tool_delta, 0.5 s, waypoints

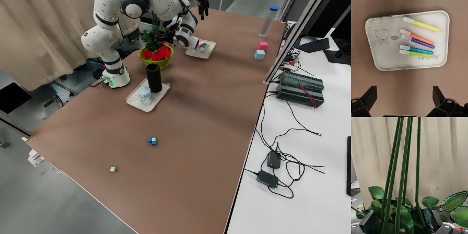R -162 534 1175, -86 1 51, 51 9 85, 89. L 229 498 1349, 23 97 -12, 48 0 88, 88. Camera 765, -2 81 58, 100 2 0

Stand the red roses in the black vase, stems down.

R498504509499499496499 L500500500500500500501
